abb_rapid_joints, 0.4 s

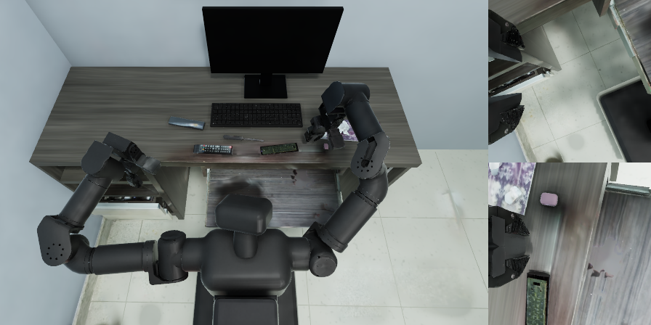R joints 42 -145 -47 -60 37 -85 13, 509 -287 170, 14 10 -98, -23 97 6, 0. L joints 135 81 159 -122 14 4 -103, 320 408 173, 0 0 -100, -91 42 0, 45. Camera -148 3 1159, 48 0 -88, 0 -100 0
T_ROB_R: MoveAbsJ [42.3,-145.2,-46.9,-60.2,36.9,-84.7,12.6], vmax, fine, tool0;
T_ROB_R: g_MoveTo 0.0;
T_ROB_L: MoveAbsJ [134.9,81.5,158.7,-121.8,14.4,4.3,-103.3], vmax, fine, tool0;
T_ROB_L: g_MoveTo 44.6;

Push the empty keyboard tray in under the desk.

T_ROB_R: MoveAbsJ [20.7,-150.0,-15.6,-89.0,-4.8,-61.3,35.8], vmax, fine, tool0;
T_ROB_L: g_MoveTo 45.4;
